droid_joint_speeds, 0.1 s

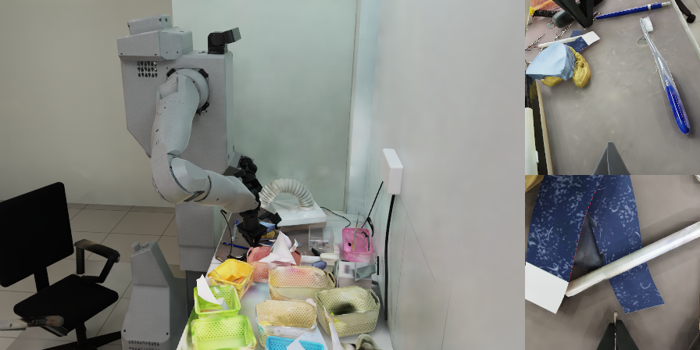R joints -28 -71 83 127 -71 -49 -28, 259 -218 13, 11 14 -99, 73 -68 -2, 1. L joints -43 9 0 -124 -26 -27 72, 200 54 77, 13 -90 -42, -92 5 -38, 0. Camera 461 -1812 883, -10 93 -34, 99 11 0

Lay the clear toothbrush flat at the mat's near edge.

[-0.16, 0.03, 0.14, -0.01, -0.42, 0.12, -0.50, 1.00, 0.00, 0.00, 0.00, 0.00, 0.00, 0.00, 0.00, 1.00]
